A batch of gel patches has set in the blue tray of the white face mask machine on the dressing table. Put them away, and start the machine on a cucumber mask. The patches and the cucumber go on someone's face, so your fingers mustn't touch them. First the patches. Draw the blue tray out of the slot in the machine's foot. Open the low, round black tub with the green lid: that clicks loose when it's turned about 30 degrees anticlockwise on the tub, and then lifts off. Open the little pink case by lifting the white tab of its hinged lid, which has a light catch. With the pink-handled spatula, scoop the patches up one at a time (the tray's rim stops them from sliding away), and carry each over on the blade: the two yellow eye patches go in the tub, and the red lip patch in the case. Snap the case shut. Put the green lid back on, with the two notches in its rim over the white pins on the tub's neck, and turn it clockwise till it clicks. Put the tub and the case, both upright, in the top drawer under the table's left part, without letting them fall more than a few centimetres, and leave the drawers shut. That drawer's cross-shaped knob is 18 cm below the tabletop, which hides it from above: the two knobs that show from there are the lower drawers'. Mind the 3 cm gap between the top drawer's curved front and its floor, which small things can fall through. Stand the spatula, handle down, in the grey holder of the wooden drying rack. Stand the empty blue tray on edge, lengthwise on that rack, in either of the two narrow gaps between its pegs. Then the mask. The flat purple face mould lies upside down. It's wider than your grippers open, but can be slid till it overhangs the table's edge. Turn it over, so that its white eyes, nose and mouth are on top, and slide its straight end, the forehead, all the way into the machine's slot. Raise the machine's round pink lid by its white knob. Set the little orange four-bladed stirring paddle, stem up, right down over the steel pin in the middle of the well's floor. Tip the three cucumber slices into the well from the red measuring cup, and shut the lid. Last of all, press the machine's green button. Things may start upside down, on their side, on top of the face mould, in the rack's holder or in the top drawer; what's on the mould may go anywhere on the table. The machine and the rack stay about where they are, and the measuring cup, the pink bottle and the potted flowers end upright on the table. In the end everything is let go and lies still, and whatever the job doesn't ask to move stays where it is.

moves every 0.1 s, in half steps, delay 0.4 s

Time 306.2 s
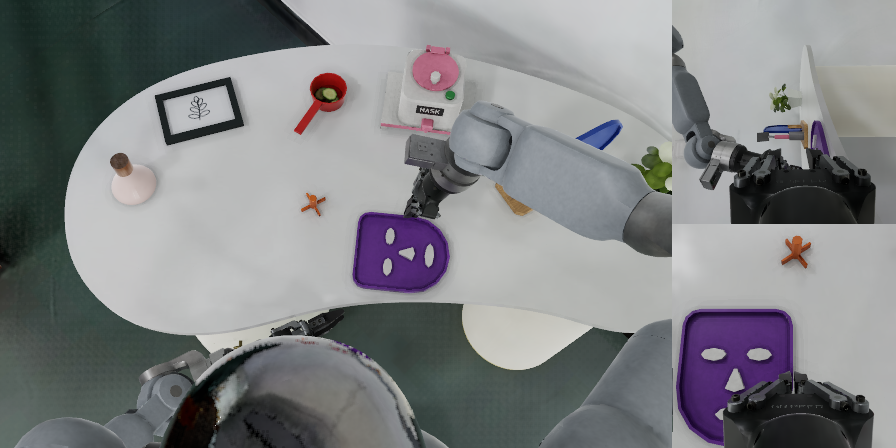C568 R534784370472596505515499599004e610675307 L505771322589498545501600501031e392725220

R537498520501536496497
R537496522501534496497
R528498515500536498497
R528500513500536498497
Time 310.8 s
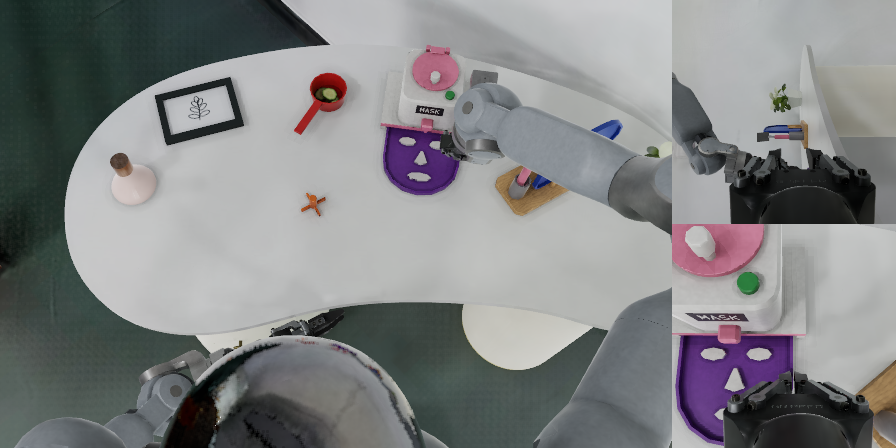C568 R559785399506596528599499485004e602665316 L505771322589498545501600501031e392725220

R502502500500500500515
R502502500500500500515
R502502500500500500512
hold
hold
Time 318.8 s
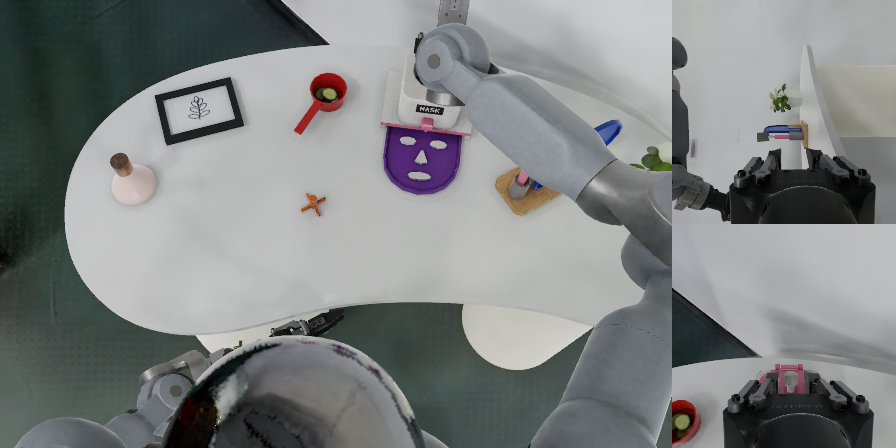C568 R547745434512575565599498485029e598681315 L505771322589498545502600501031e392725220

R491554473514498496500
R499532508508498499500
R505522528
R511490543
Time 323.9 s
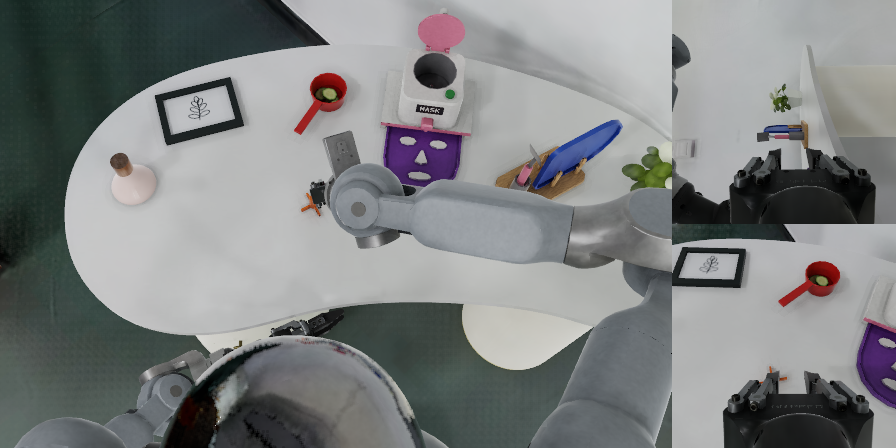C568 R498764376485585551595498531029e597684315 L505771322589498545502600501031e392725220

R489514493
R489514495
R489512495
R491512495
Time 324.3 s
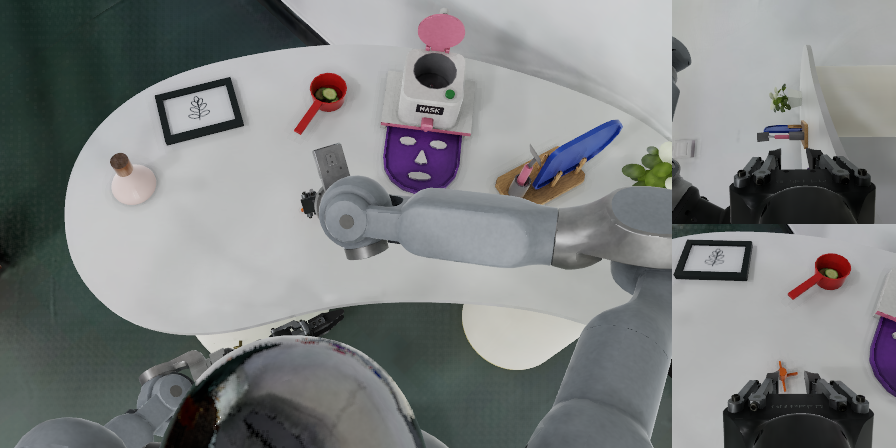C568 R495768374485585551595498531029e594685316 L505771322589498545502600501031e392725220

R491512495
R493510495
R496504497
hold
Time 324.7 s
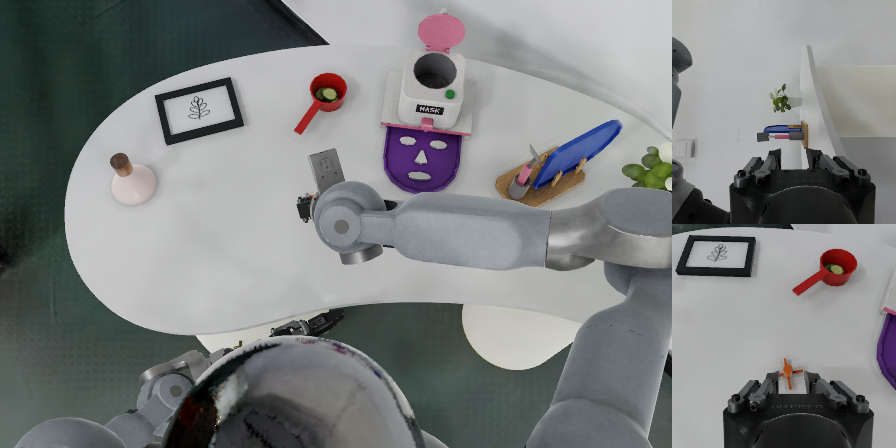C568 R493771373485585551595498531029e592687317 L505771322589498545502600501031e392725220

hold
hold
hold
hold
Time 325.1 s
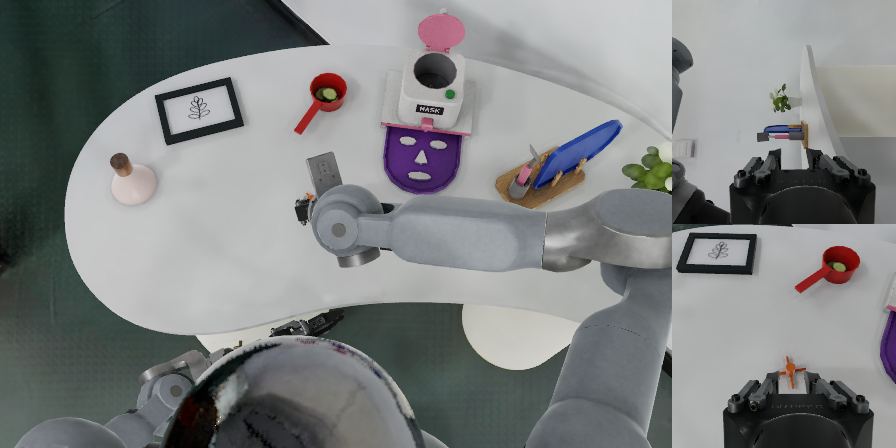C568 R493772372485585551595498531029e592687317 L505771322589498545502600501031e392725220

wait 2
R497520510 L474500517494496497500
R493538521498498500500 L450500533487492494500
R496532515 L461504525490494499500
R500520512 L463506523490494497500
R495518511 L452500532485490494500
R497518506 L455504530490492497500e475486513
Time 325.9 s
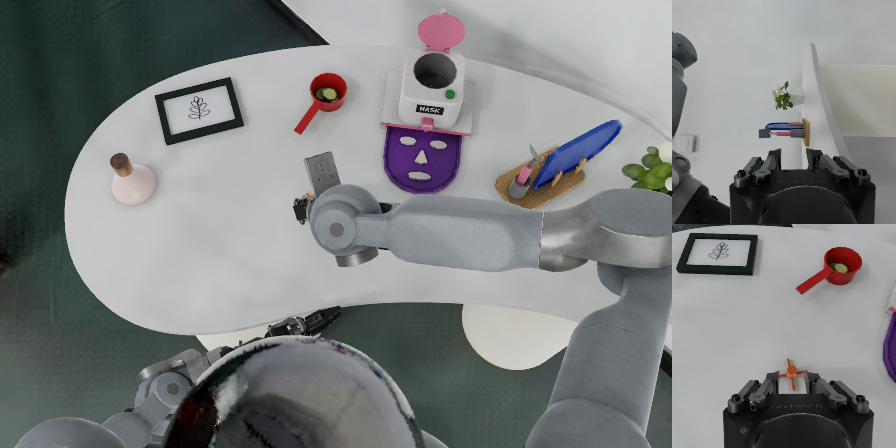C568 R492774374484585551595498532029e591688317 L502770324588497547504600498031e391725220

R499514504 L459504527487492496500e472484518
R497512504 L450502537485490492500
R497508504 L458504532487492496500
R498504502 L456504536488492498500
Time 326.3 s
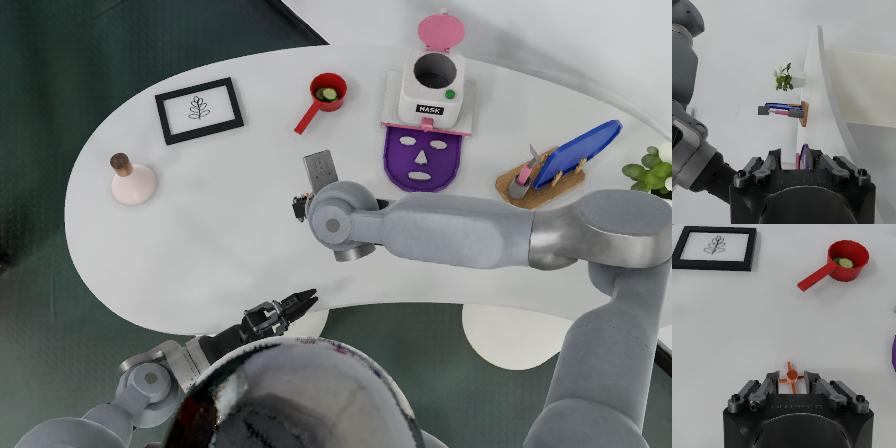C568 R491778376484585550595499532029e589690318 L493770330585499552507599490031e389723221

L451500542485490494500e474484521
L456498538489492495500e473484526
R500500498500500500471 L460504537487492496500
R500500498500500500471 L457504544481490492500
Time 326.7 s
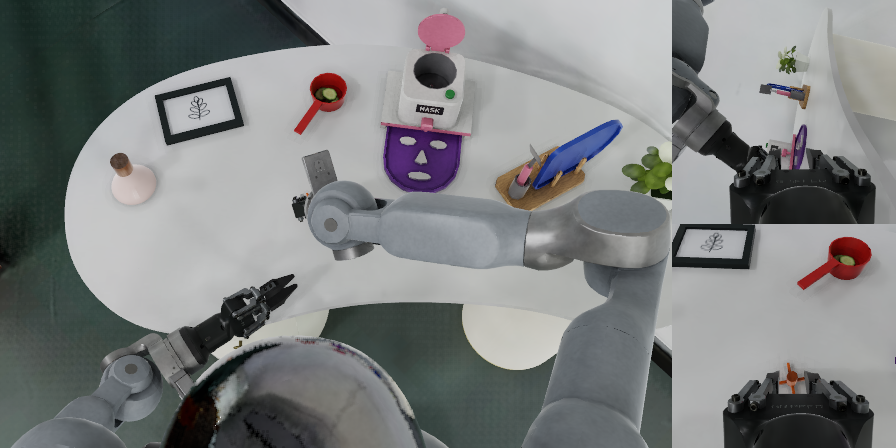C568 R491780377484585550595498532029e588691318 L484770336582501557512597480031e385720223

R500500498500500500481 L463500539485492496500
R500500500500500500488 L463496543487492496500e479488525
R500500500500500500488 L460498549483488492500e479486529
R500500500500500500488 L467500538487492496500
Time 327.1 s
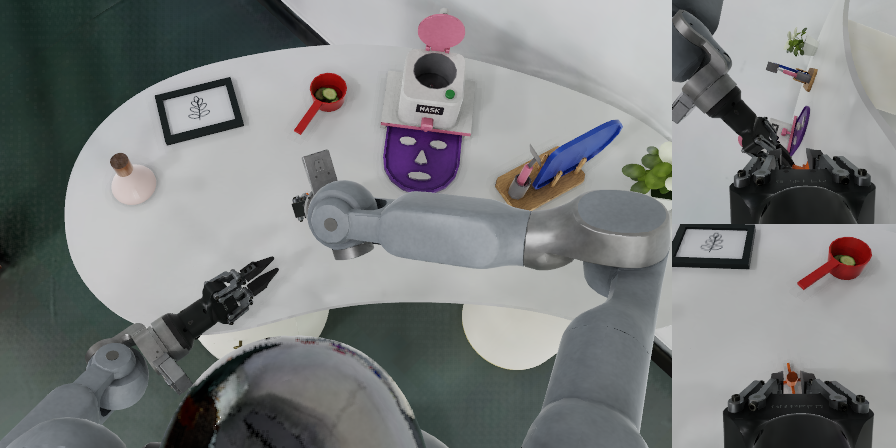C568 R491780377484585550595499532016e588691318 L475770344578503562519594471031e381718227

L471502538487492494500
L462502551481488492500
L471498542487492496500
R500480500 L473496542487492496500
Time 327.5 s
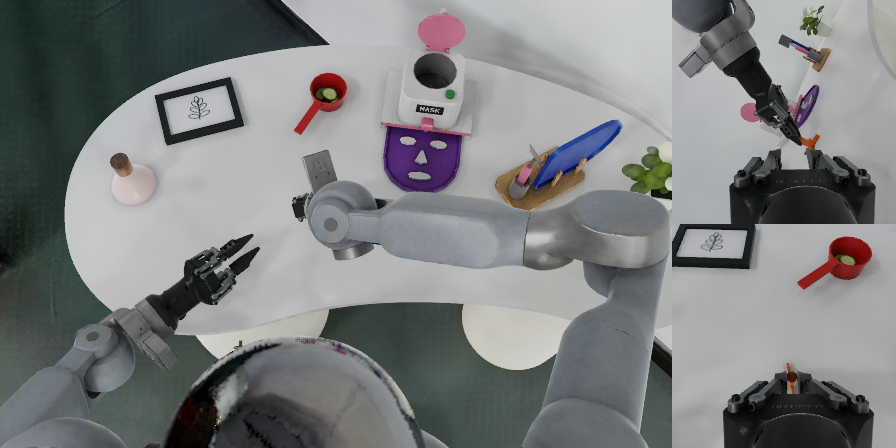C568 R491780377484585550595499532012e588691318 L467770354574507567526589463031e378716231

R500460500 L468500552481488492500
R512442517 L469496560481486492500
R530438530502504502490 L475496556483488492500
R532448532 L485500538487492494500
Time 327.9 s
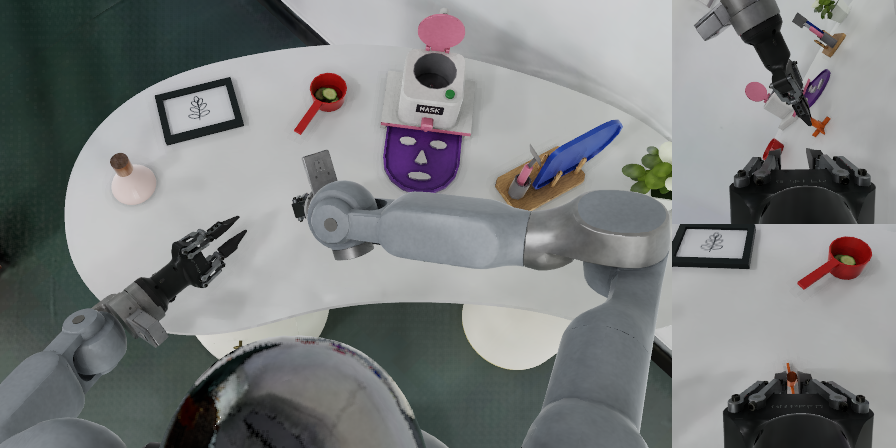C568 R491780377485585550595498532012e588690318 L461770362570511571533583455031e377716234

R537458536502508500490 L486500536487490496500
R543462541500514500490 L487500538485490494500
R553458550500518500490 L491494541487492494500
R535472534502512500490 L493496527494494497500
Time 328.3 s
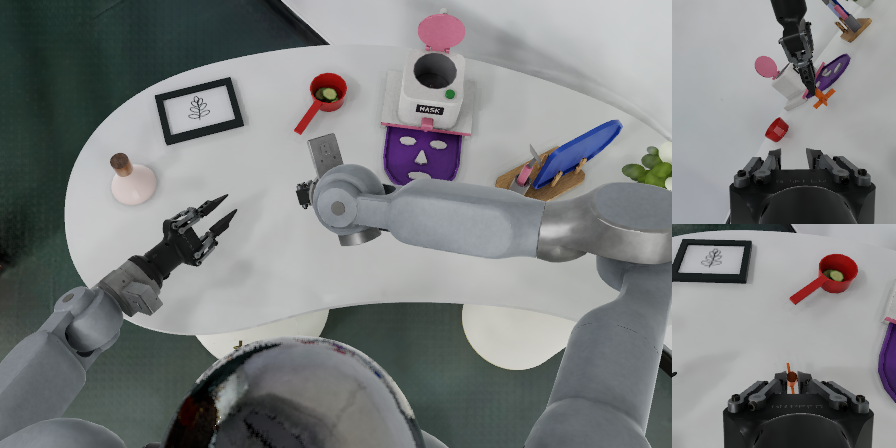C568 R494771380485585550595499531012e591686318 L456770372565517574541574447031e376716238

R535474536502510500490 L495498525491494495500
R543474541500512500490 L498502531487492494500
R557464555502516500490 L497496541487490494500
R537476538502510500490 L497498525491494495500
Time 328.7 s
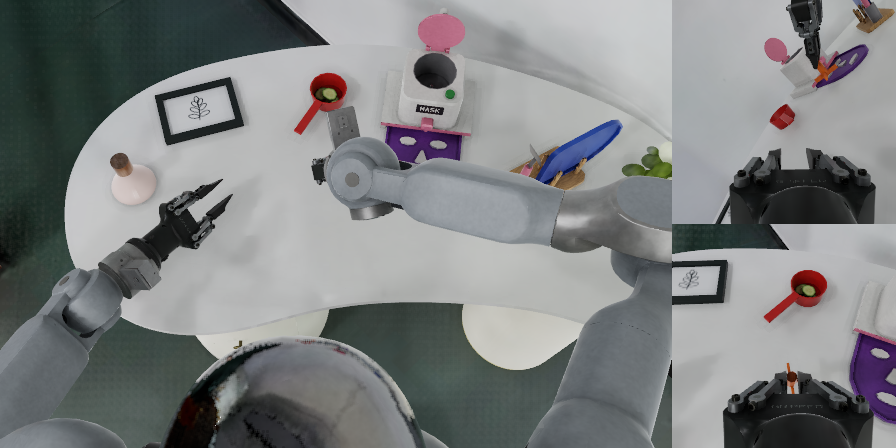C568 R501764387489585551597499523012e594682318 L454769379561522576547568443031e377718242

R537480534500510500490 L501500522491494495500
R545476541500512500490e508474501 L502504530487492494500
R557468555502514500490e510468501 L505498538485490492500
R539478537502508500490 L503500524491494495500
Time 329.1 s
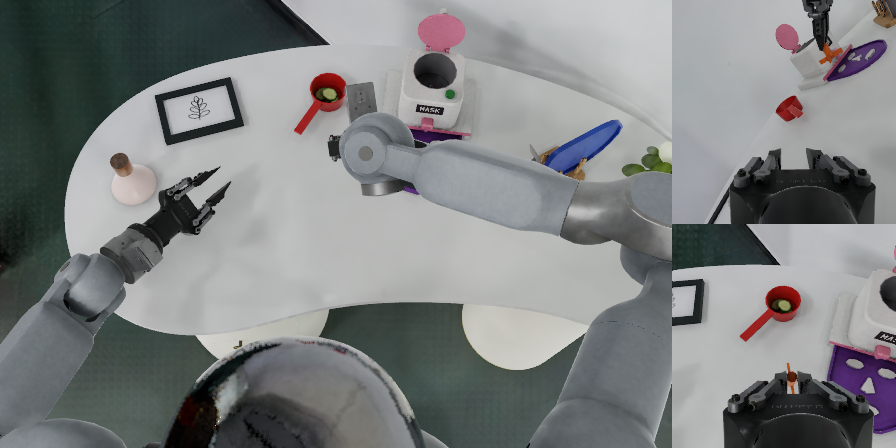C568 R509759394493585552599499516012e596679317 L453769385557526578553561441031e379720245

R539484535500510500490 L506500519492494497500
R546482543498512500490 L509506525487492494500
R557474555500514500490 L514498534487492492500e529526525
R535480536502510500490 L509500521491494495500
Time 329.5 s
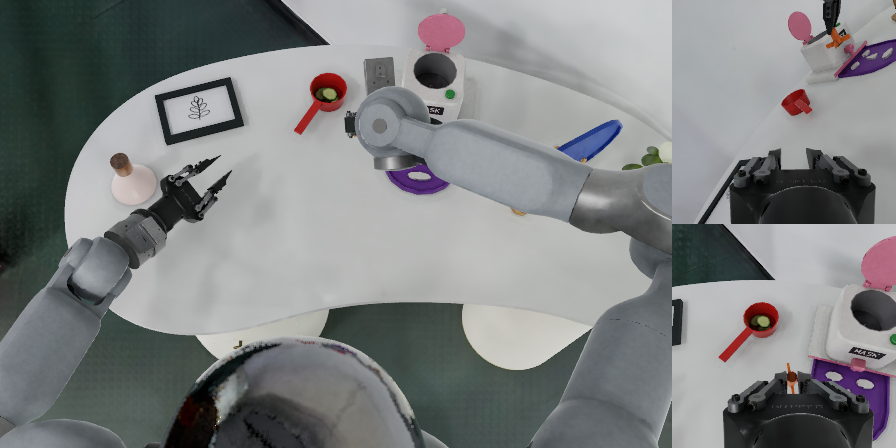C568 R516755402497585553600499509012e597675317 L453769391554530579558554439031e381722249

R537484536502510500490 L509500521491494495500
R546484543500512502490e499474504 L513502527487492494500
R555478555500516502490e497470506 L520496532487490492500
R539482539502510500490 L514500518491494495500
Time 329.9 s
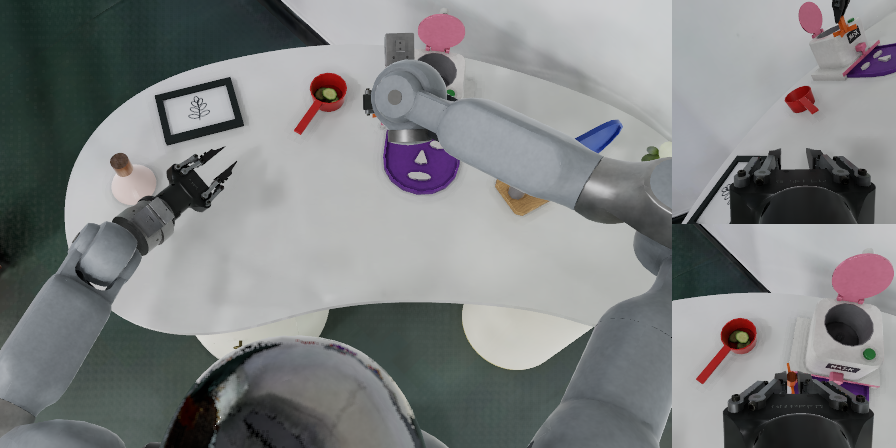C568 R525752409501585552600498502012e597673318 L455770396551535578563547438031e385725253

R533490536500510500490 L516502518489496495500
R542492543500514500490 L519506524485492494500
R555488555502518500490 L526500529487490494500
R535490536500512500490 L518502516491494495500
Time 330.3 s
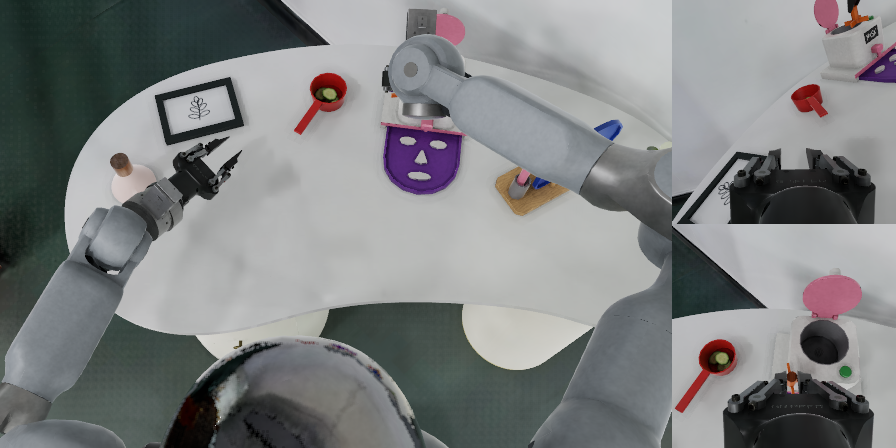C568 R533749417504585552600499493012e597670318 L457770400548539579568539439031e389728257

R529504537500508500490 L524504517489494495500
R534516546500506500490e477492513 L533508524483490492500
R538518542500506500490e481490510 L539500523487492492500
R527524521 L541502523485490492500
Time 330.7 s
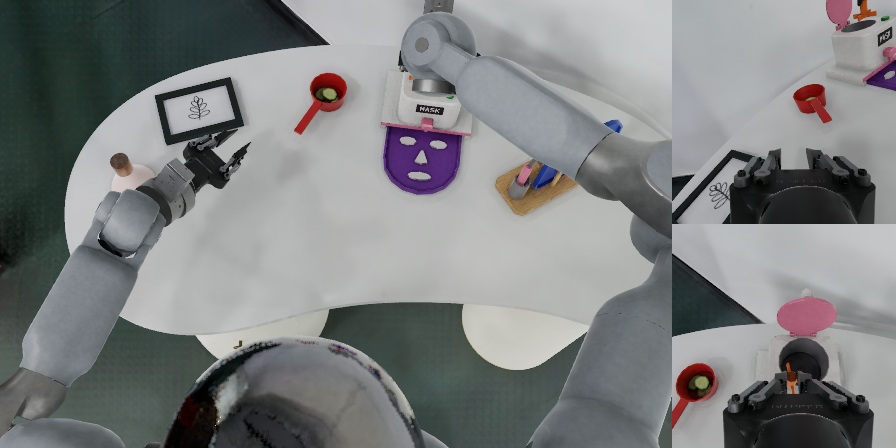C568 R541748425510585552599498485012e594669320 L460770405546544577573531439031e393731262

R507532507 L552510526479486491500
R500538500 L568504524481488490500
R500534498 L555506519485490492500
R500524500 L540508515487492494500
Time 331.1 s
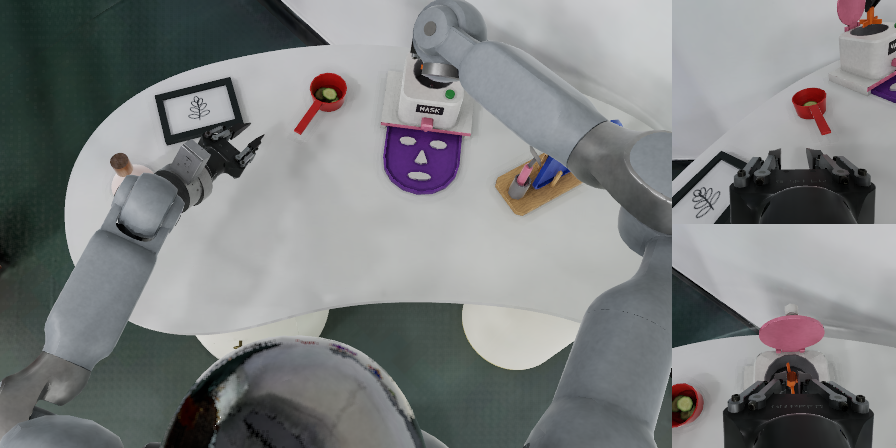C568 R547751433511585551598498481012e591669322 L466772409543550575578522441031e400734268

R500514500 L523506509494496497500
R502512500e497488504 L521502507496496497500
R500510502e495486505 L521506505494496497500
R502506504 L519504506494498499500e459464541
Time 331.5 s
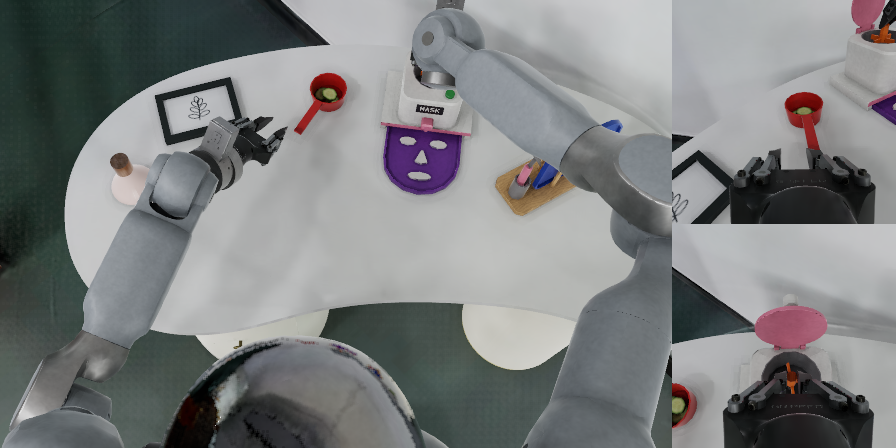C568 R547757433511585551598498481012e590671322 L477773413540557572583510446031e410736276

R501504504 L513504504494498501500e472472532
R500506502 L510504503496498501500
R500506500 L512504502
R500508500 L510506503496498499500
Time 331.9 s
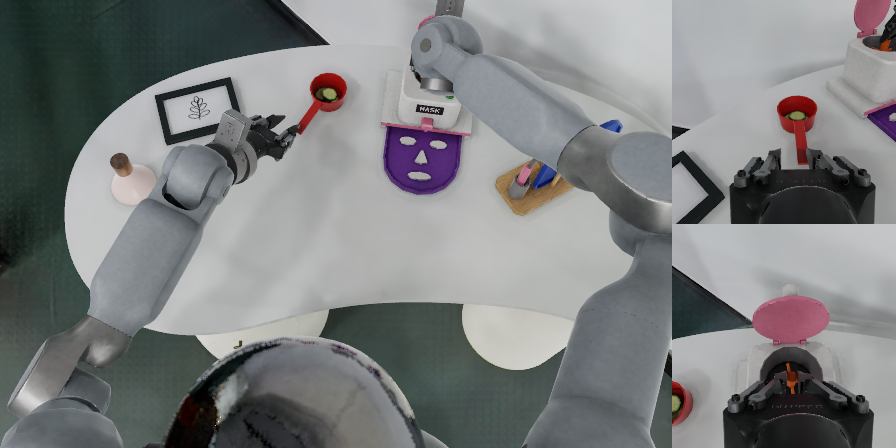C568 R547761433511585551598498481012e589670323 L482773414540559570585505448031e409734281

R500506500 L514504502e493484521
R500506500e496490502 L511500505498498500500
Re496488502 L502502504
L504502501e497494506
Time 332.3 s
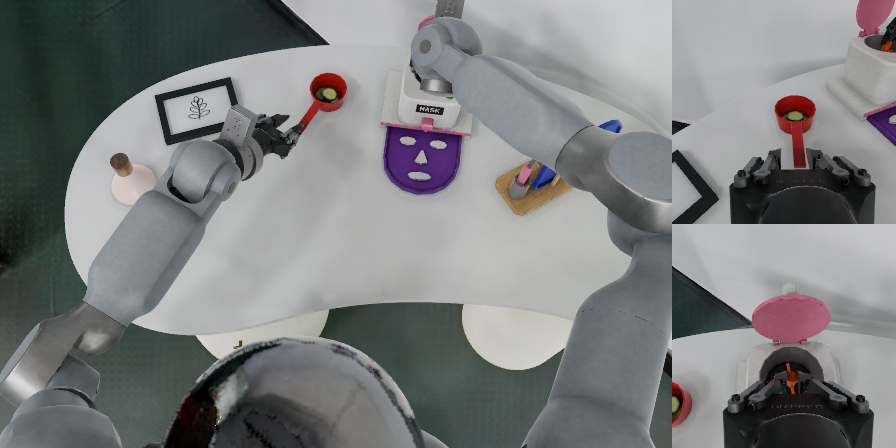C568 R547762433511585551598498481012e588670323 L484774414539561569586503449031e406730286

R501494504 Le495494507
hold
hold
hold
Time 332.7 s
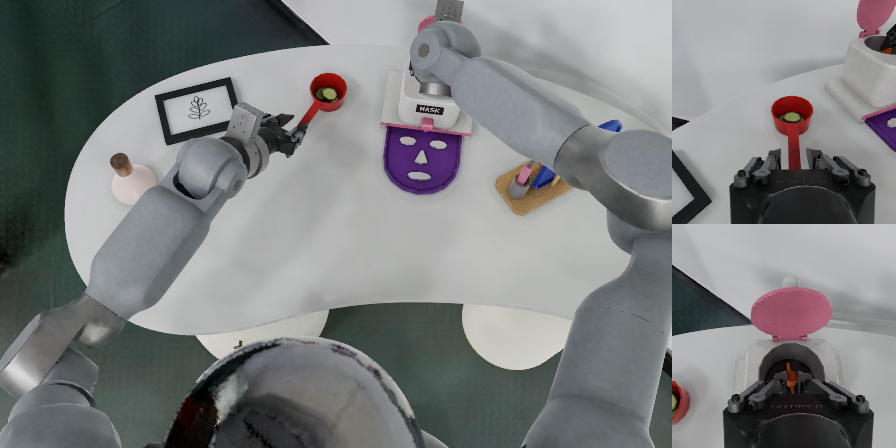C568 R547763433511585551598498481012e588670323 L486774415539561569587502450031e406729288

hold
hold
R498506500
R498510500
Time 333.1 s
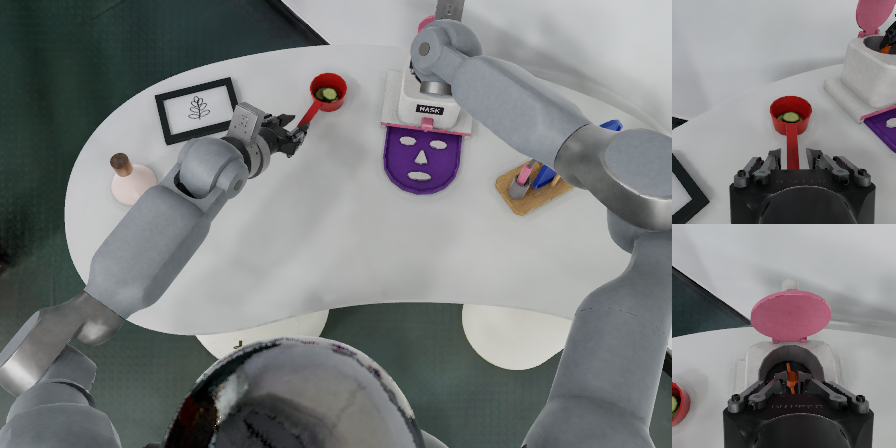C568 R547763433511585551598498481012e588669323 L486774415539561569587502450031e405728289

R500510500
R502512498
R502514500
R500516498
R502516498
R502514498
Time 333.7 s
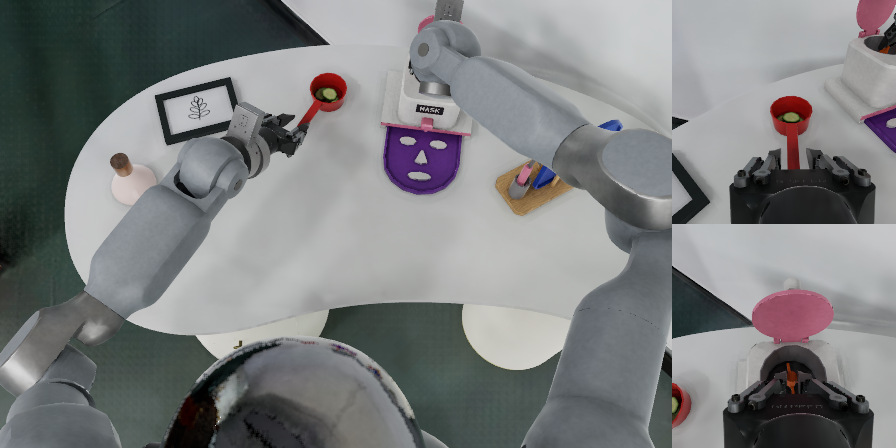C568 R547763433511585551598499481012e587670323 L486774415539561569587502450031e405728289

R502514498
R500516498e492498503
R500516498e492498503
R502514500
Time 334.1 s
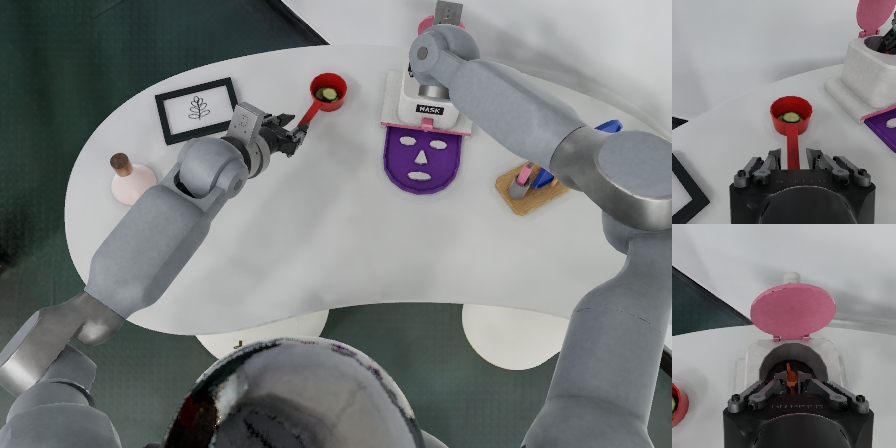C568 R547766433511585551598499481012e587671324 L486774415539561569587502450031e405728289

R500512500
R500514498
R500514498
R500510498
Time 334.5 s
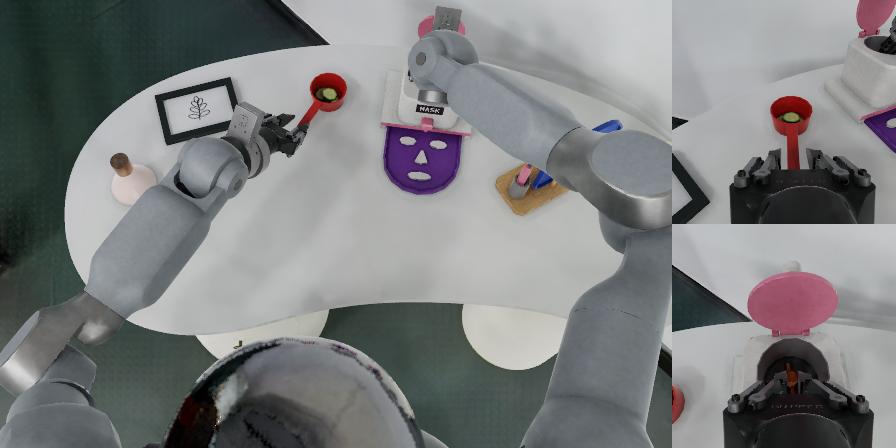C568 R547768433511585551598499481012e586671324 L486774415539561569587502450031e405728289

R500500500
hold
hold
hold
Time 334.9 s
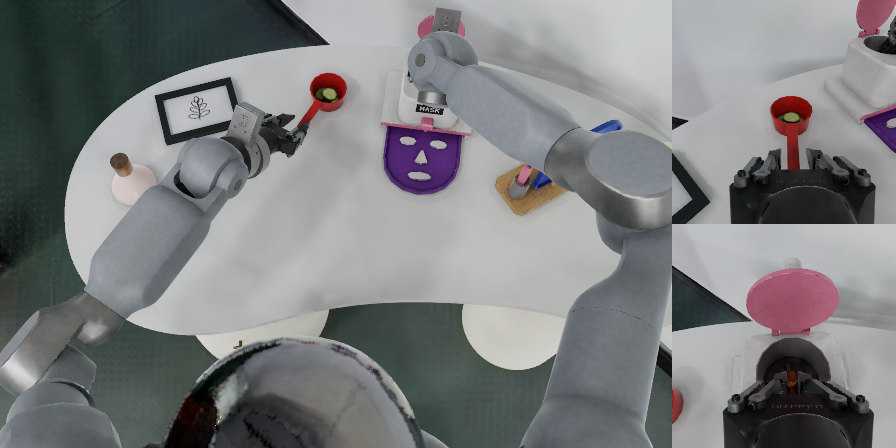C568 R547769434511585551598499481012e585671324 L486774415539561569587502450031e405728289

R500502500500500500514 L508512513
R500502500500500500506 L516526528
L520530528
L515526520e508484529
R499486496 L510518515e497480527
R499470494 L504514514
R499452490 L501510506
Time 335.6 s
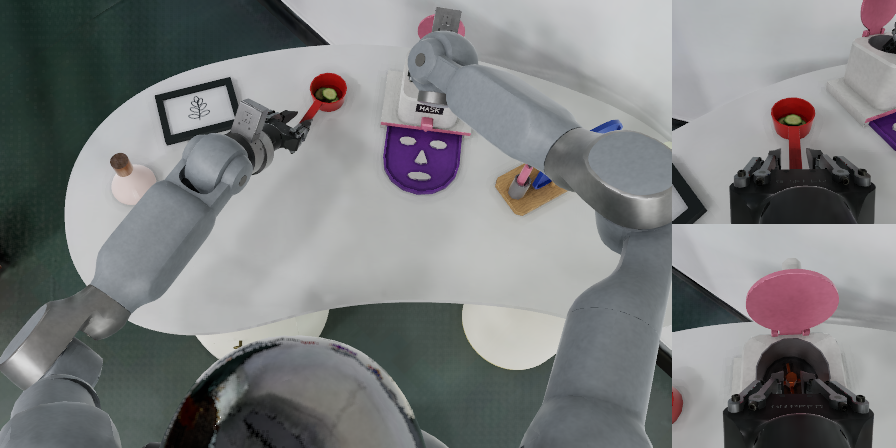C568 R547769434511585551598499481019e585671324 L488777419539561569587502450031e407728291

R500444488 L502504500
R495438478 L506500497500500500468e487484512
R495432472 L506500497500500500468e484480516
R495446478 L500498500500500502478
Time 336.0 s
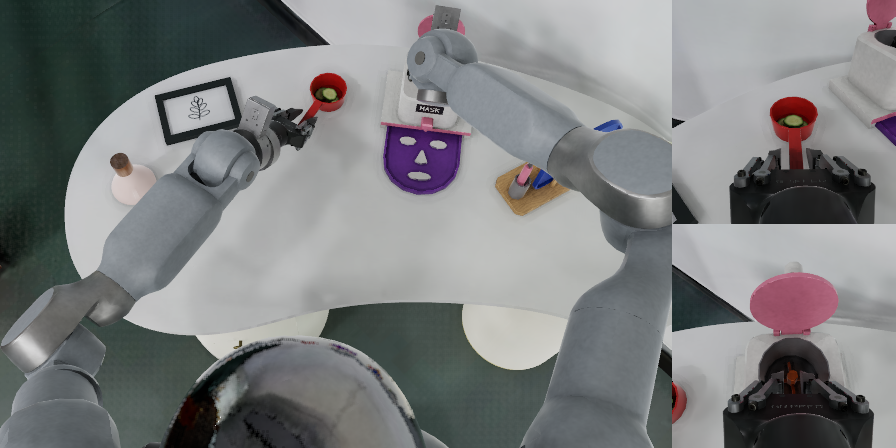C568 R546766433511585551598498481018e587670324 L489780422538561569587502450031e408725296

R520456479506498499518 L502498500500500500485
R545460472512498498518 L504498499500502498485
R551464473512500498513 L504498499500502500485e487484512
R547466470510498499500 Le486480514
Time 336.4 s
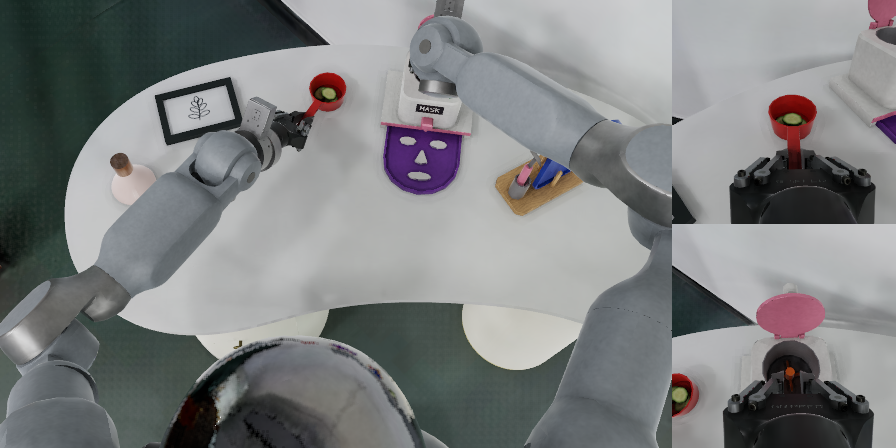C568 R546755428511585551598498481018e593664321 L489781422538562569587502451016e406723297

R546462468512498497500
R556458467514498496500
R533474476508498499500e543504460
R535472475508498499500e543508458 L502488500e485480512
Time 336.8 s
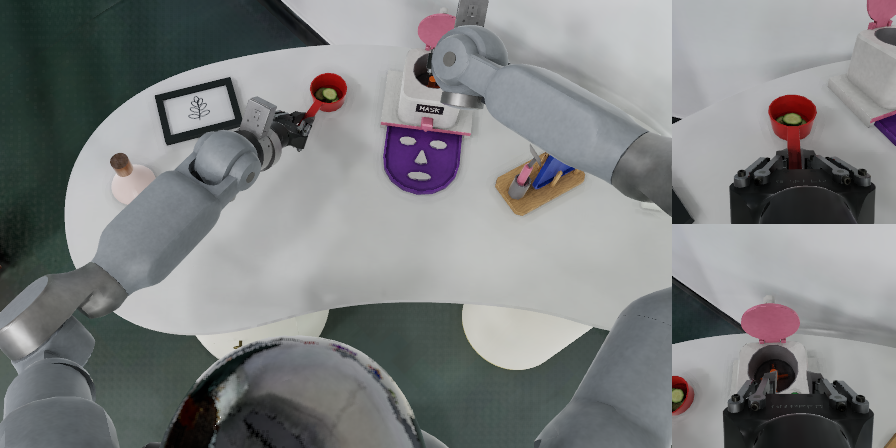C568 R553747424511581557598499482035e603660315 L490781422538562569587501450016e405722299

R543466470512498498500 L502480500e482474514
R556460465512500498500 L500472502
R533472476508500499500 L506480499
R539466473510498499500 L510458497
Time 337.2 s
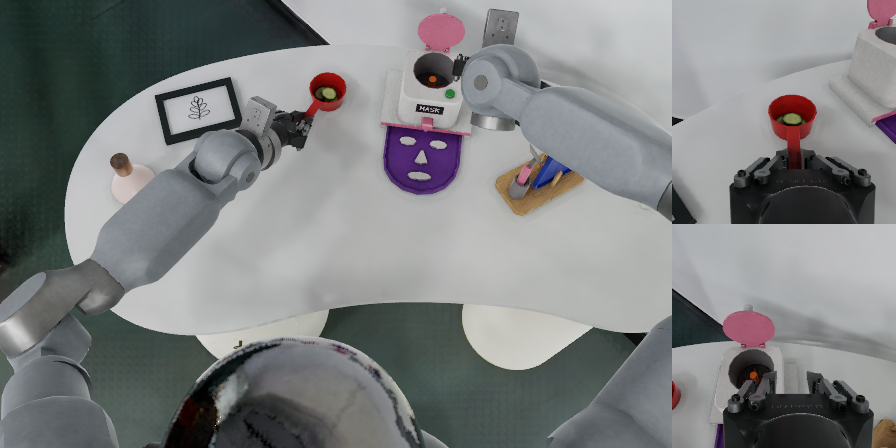C568 R562740419512576564599498483035e613658306 L490781421538562569587501450016e404720300

R556456463516496498500 L514428496500504498490e480468519
R547468474510500499500 L526408501502506498490e481460527
R512492486e513508478 L530420498
R496498497e501510496 L537444489
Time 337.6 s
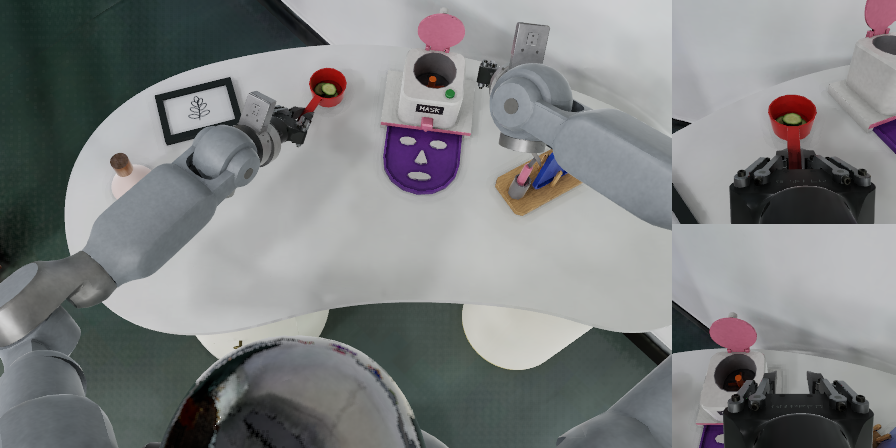C568 R570734414512571569599498484035e621658297 L489777421538562568587502450016e401716302

L549448488502506498490e503474526
R504500499 L555444491502506498490e506466533
R504498499 L548452494
R504498499 L555462489500504502490
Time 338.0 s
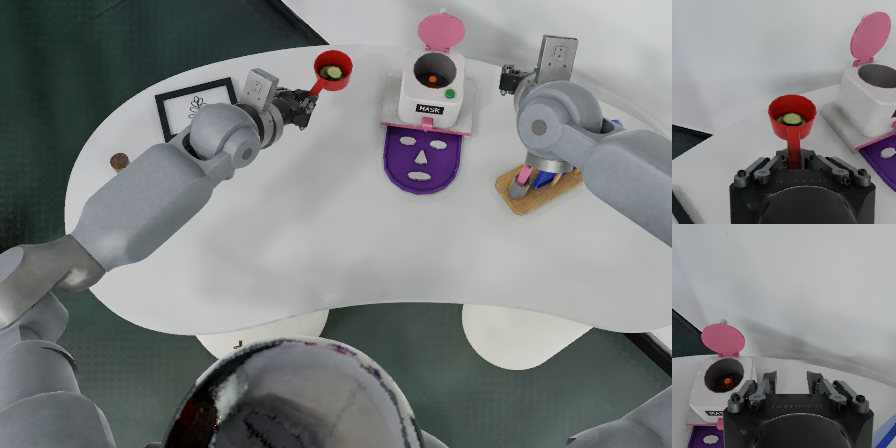C568 R576729410512567573599499485035e627657289 L493762421539562568586502449016e399711306

R504500499 L568468483500506500490e526482531
R504500499 L565466488502506498490e522474531
R504500499 L559474490
R504500499 L569482487500504500490
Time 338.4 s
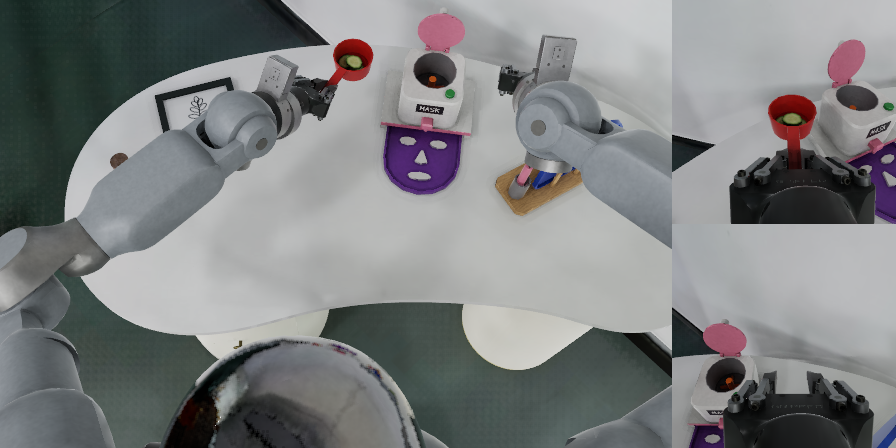C568 R576729410512567573599499485035e627658289 L502753420541562567585502447016e401707311

R504500499 L570484483498506500490e536482530
R504498499 L563490490e532474530
L564492494502504502490
L567498486
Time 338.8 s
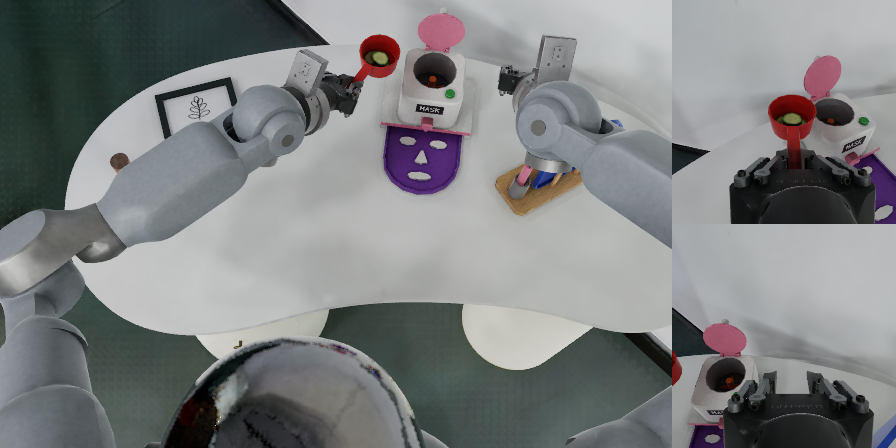C568 R576729410512567573599499485035e627658289 L514747418543561566583502445016e407704316

L565502488500504500490
L562506492e537478524
L557506491500504500490e534470526
L532504496
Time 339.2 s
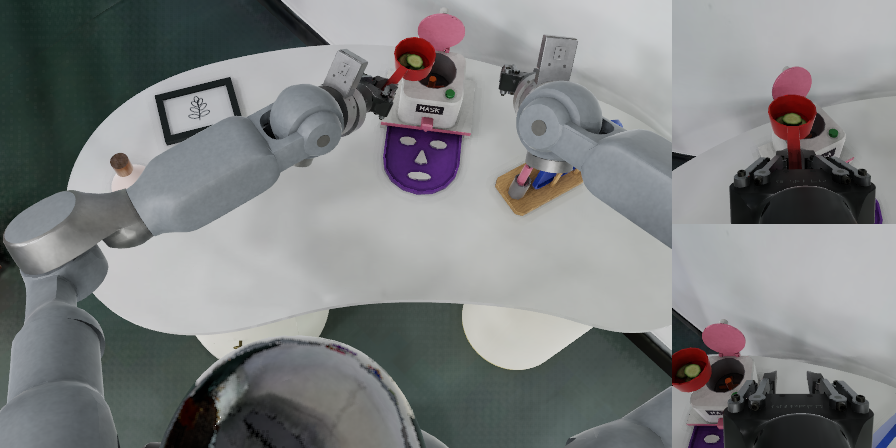C568 R576729410512567573599499485035e627658289 L528745415545562565582502442016e415701321

L526506497
L530508494e518476516
L531508492e515466520
L520506499502502502490
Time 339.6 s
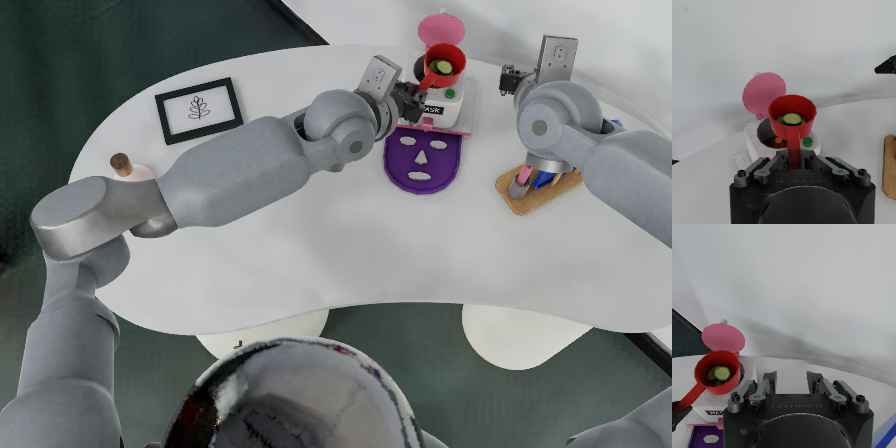C568 R576729410512567573599498485035e627658289 L539746413546562564580501441016e422698325

L516506498
L516506496
L516502496e508468513
L514504496500502500490e506462517
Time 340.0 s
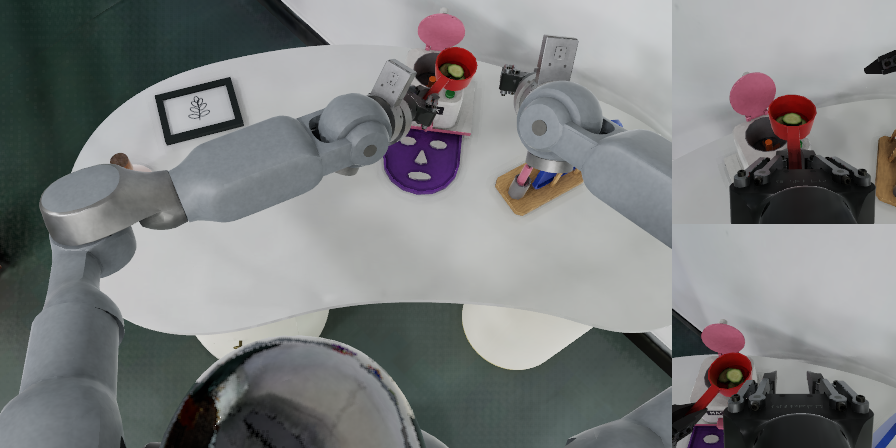C568 R576729410512567573599498485035e627658289 L544747412546562564580501440016e425694328

L512500500
L514504498
L511502495
L506502497e502488504
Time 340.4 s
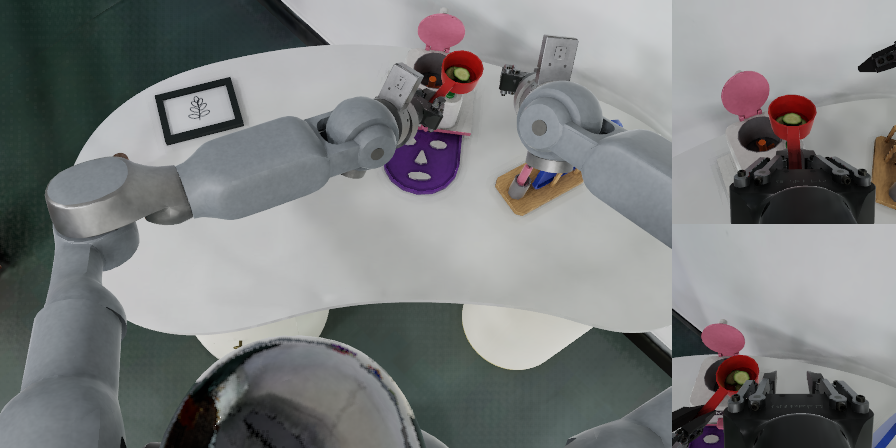C568 R576729410512567573599498485035e627658289 L547749411547562563580501440016e427692329

L504502498e501488504
hold
hold
hold
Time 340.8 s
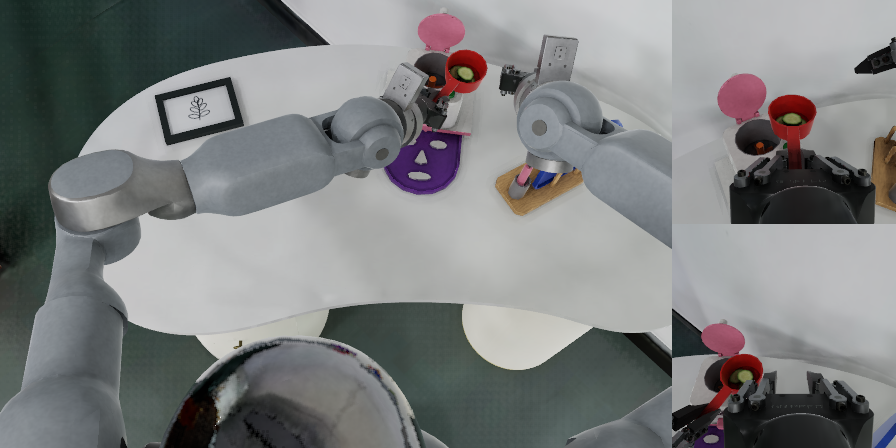C568 R576729410512567573599498485035e627658289 L548749411547562563580502440016e428689330

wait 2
L506502499493500489490
L510506501485496480490
L501506506479492474490
L499500504476492473490
L497492506478490471490
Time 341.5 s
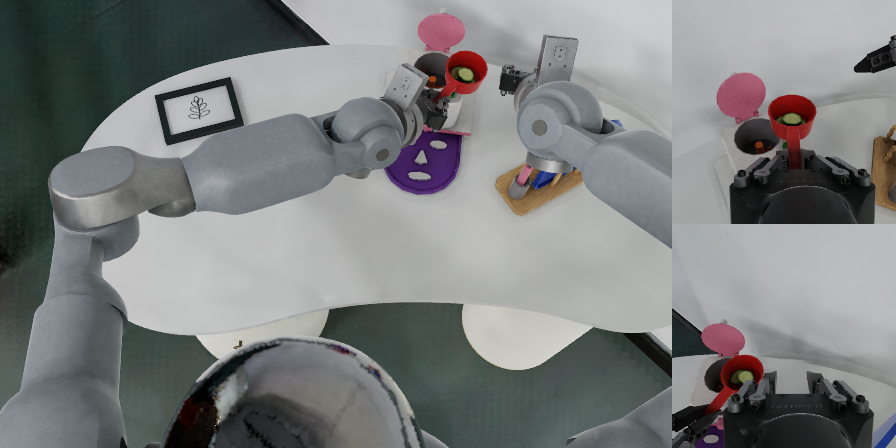C568 R576729410512567573599498485035e627658289 L549749411548561563579500439016e428688331

L501492504478490471490
L500498502476492471490e485514490
L499498504478492469490e485514490
L493500509480492470490
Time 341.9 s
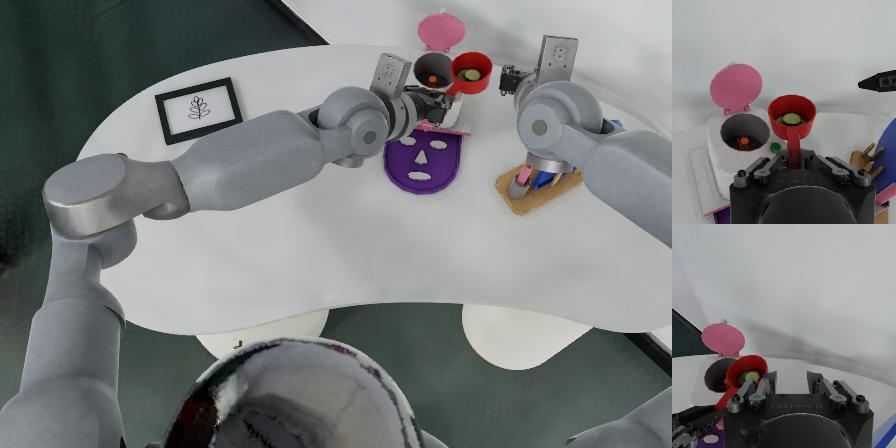C568 R576729410512567573599498485035e627658289 L551748411557560556580476444016e426691329

L493506505478492471490
L495502507478490469490
L495502509480490468490
L495506507480492468490
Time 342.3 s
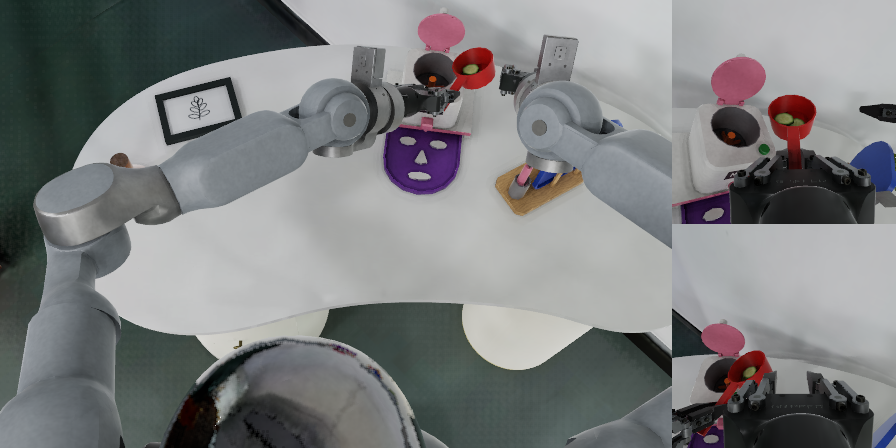C568 R576729410512567573599498485035e627658289 L553746411567555550574451454016e423695327

L493506507480492468490
L489510509480490470490
L489510509480490468490
L491510507482490468490e508546471
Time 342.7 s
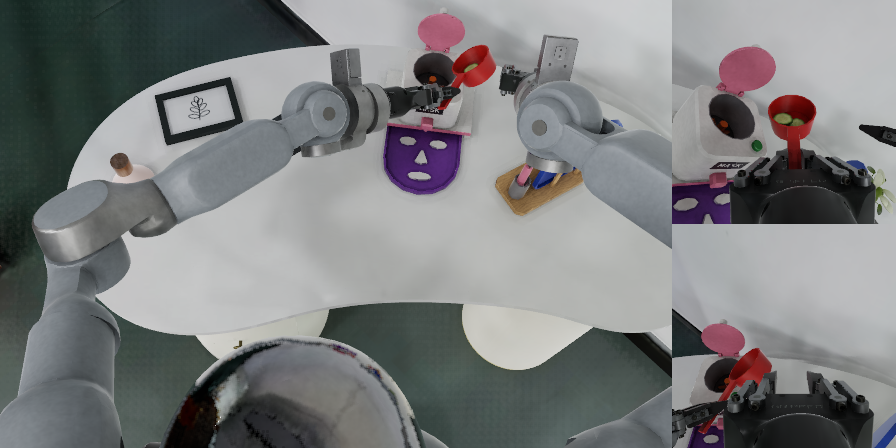C568 R576729410512567573599498485035e627658289 L553746411577545546562429467016e421701323

L493512505482490468490e512546470
L496512502482492466490
L495514505482492466490
L493518505482492468490
